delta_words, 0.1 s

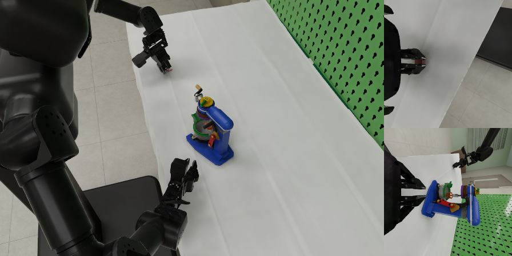R -3 975 592, 31 32 89, 94 0 -33, 15. L -135 1034 1167, 14 98 11, -65 0 76, 13. Camera 1050, 0 79 61, 100 0 0

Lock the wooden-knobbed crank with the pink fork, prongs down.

R right 0 open 1 L up 13 tipaway 0 close 13
